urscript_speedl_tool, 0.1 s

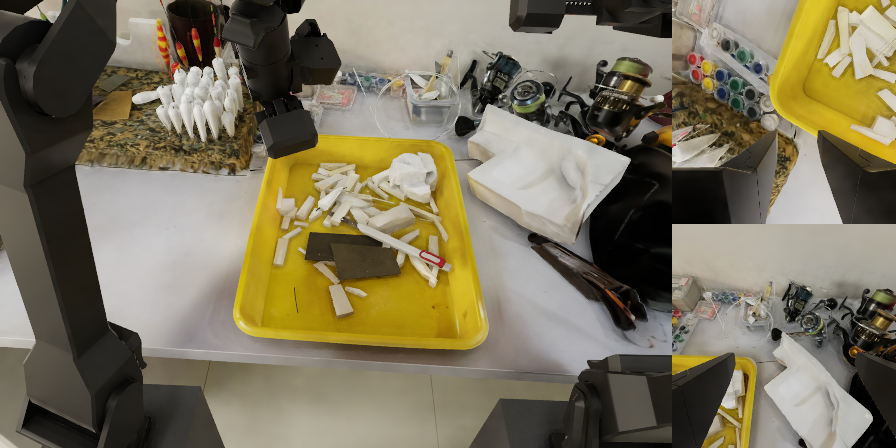R 257 216 501, 0 63 77, 100 1 -1, 86. L -72 385 559, 1 93 38, 34 35 -87, 27. Camera 498, 2 73 69, 100 -2 0

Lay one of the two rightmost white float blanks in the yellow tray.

speedl(in_tool([0.000, 0.000, 0.000, 0.00, 0.00, 0.00]), a=5) # right
rq_move(0) # right
speedl(in_tool([-0.104, -0.088, -0.001, -0.24, -0.63, 0.89]), a=5) # left
rq_move(170) # left
